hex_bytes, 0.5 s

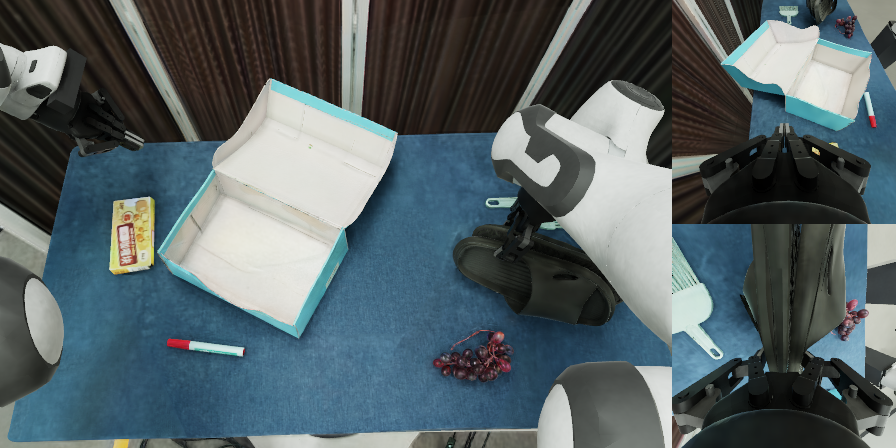R 283 798 297, -25 94 -24, -35 -32 -88, 49. L -364 703 452, 57 82 -1, 0 -1 -100, 1. Camera 893, -1 92 39, 100 2 0

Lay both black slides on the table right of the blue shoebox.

80C7F083E7FF809800E15800800800800800800FF4
